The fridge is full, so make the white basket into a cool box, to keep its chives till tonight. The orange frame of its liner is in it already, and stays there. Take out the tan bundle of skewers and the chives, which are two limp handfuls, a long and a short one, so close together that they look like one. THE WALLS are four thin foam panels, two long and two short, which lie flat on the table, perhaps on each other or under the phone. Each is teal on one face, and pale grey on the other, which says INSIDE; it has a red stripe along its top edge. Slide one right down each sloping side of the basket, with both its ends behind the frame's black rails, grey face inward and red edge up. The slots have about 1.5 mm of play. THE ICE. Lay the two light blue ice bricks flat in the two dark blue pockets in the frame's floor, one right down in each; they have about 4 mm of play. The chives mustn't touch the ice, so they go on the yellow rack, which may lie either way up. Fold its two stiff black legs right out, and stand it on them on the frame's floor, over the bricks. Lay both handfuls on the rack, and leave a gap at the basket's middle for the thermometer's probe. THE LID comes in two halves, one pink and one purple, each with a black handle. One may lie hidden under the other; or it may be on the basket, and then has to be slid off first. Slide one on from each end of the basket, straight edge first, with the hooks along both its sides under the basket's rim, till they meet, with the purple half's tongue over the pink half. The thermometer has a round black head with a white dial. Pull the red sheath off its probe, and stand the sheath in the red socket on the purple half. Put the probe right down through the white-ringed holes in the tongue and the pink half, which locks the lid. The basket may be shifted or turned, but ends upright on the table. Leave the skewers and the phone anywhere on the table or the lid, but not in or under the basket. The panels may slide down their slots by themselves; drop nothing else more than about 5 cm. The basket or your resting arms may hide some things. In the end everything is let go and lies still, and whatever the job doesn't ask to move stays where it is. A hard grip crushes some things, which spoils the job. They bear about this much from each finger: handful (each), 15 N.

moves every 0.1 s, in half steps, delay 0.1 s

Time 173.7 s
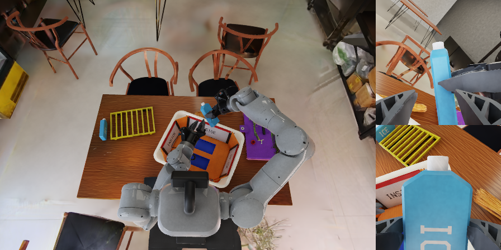C563 R522765403441578518557525578060e589683327 L510760393540516590573436479039e443789278

R480588433492474440490 L374534510491494517505e456490467
R478590431490472439490 L368532511491494519500e462490466
R480592431490470439490 L366536511491492519500
R482604441493476450490e401520548 L366534511491492519500
R485614453493482460490 L370536510489494517500
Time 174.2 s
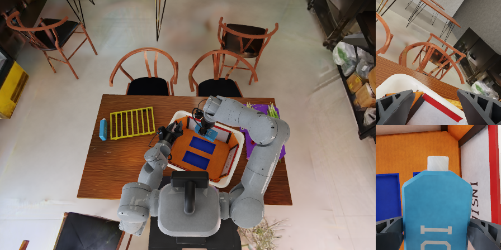C563 R517787388486599503545504589060e566678336 L478769395533529590583446486043e430786271

R494618470495490478490 L366534511491492519500
R499614486498496494490 L366536511491492519500
R510584495 L368538509489494519500
R506554494 L366540511489492519500
R504524500 L366540511489492519505
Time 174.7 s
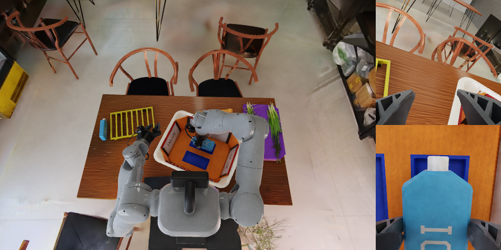C563 R515812383499600500540500592060e555690346 L446778397524541588591459494043e416780268

R506508500 L368540509489494517505e425450491
R506502502e486492499 L368538507489494517500e421444493
R506502502e484492499 L366540507489494519500
R508498501 L368540507489494519500
R506498502 L366540507489492519500
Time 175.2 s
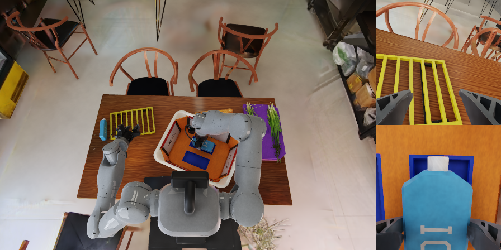C563 R515814383499600500540501592060e553691346 L414787400514551585596473501048e400769267

L368540507489492517500
L368540507489494517500e451446513
L368540507489494519500e453444519
L368542503487494519500
L380540502489494517506
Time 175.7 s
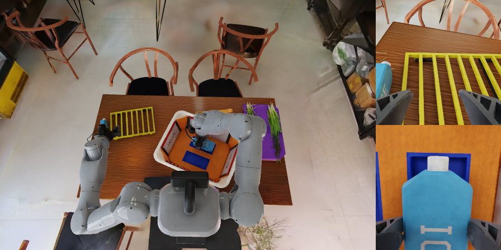C563 R516814383499600500540500592060e553691346 L381796402501559580599489507048e389757271

L386534505491494515506
L420526503493496510500
L446518499494496506500
Re490496499 L478510499
Re490496499 L492504499
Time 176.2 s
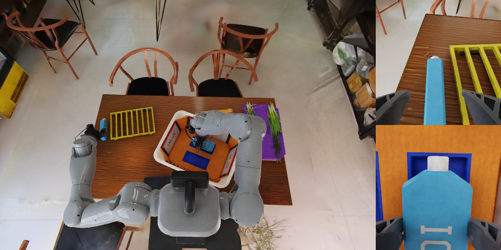C563 R515814383499600500540500592060e553691346 L361802403492564577599499511053e384751276

hold
hold
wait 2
R500506502
R498512502
R500516500
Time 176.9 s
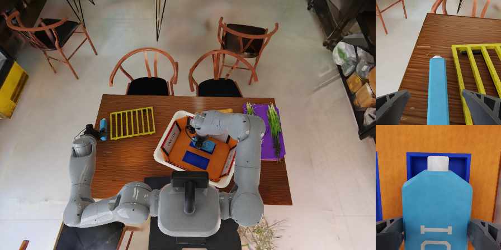C563 R515815383499600500540500592060e552691346 L360802403492564576599499511053e384751276

R500518498
R500516500
R500516500
R500516500
R500516500
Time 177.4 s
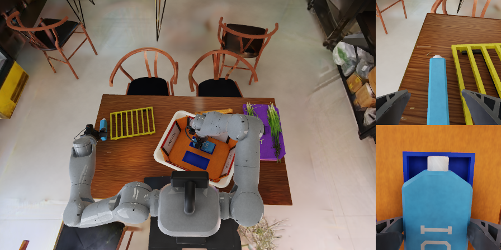C563 R515818383499600500540500592060e551693347 L360802403492564576599499511053e384751276

R500510500500498500514
R500504500500498500511
R500502500500500500507
hold
hold
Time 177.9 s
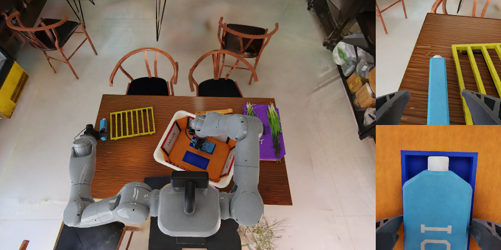C563 R515820383499600500539500592070e551694347 L360802403492564576599499511053e384751277

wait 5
R500488498 L500512504
R500476498 L501522508
R500444502 L503542514
R498416502 L503556522
R496402506 L502550526498500500494
R498402506 L500534530498500500494
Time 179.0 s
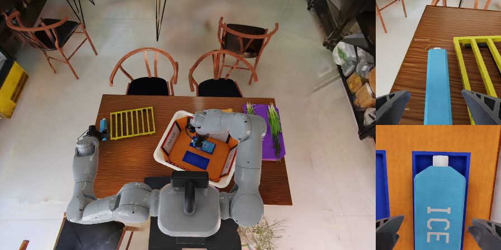C563 R516808382500600499539501592070e552687344 L360811406492564576599500511052e385753281

R498426506 L498518528500500500493
R498450506 L500516524
R500478500 L499508514502500500467
R500490502 L500500506502500500469
L500500500500500500483
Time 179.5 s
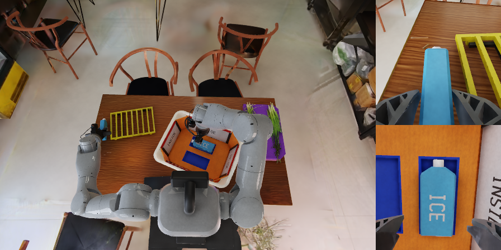C563 R516795383499600500540500592070e554678339 L360816411492564576599500511028e387756287

L500500500500500500488
L500500502500500500488
L500500500500500500488
L500500500
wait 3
R494490496498500502500 L500484498
R486480495498498504500 L502470494
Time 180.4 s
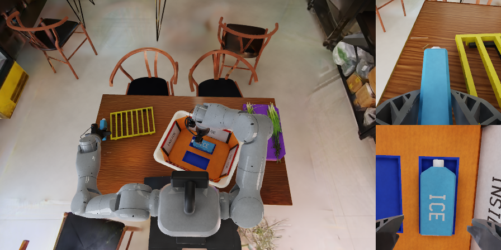C563 R515795383499600500539501592070e554677339 L360816411492564576599500511026e386755286

R471452492501498512500 L511434489504504504490
R459430487499498516500 L521408485508508507490
R449414485499500520500e512456463 L565420476519526517490
R445408484499500522500 L602448469530540526490
R447406483499498522505 L622470462530546528490
